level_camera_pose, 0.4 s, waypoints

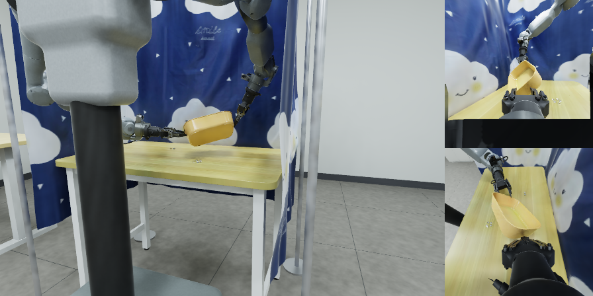R 58 125 1267, -45 89 13, 29 0 96, 0. L -181 163 1251, 100 9 4, 3 7 -100, 52. Camera 265, 0 18 98, 100 1 0
R515531567455589513529500596000 L455541563600509504503507400052

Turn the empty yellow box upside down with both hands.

R507531565450586510526503597000 L452536562600502503503477403052
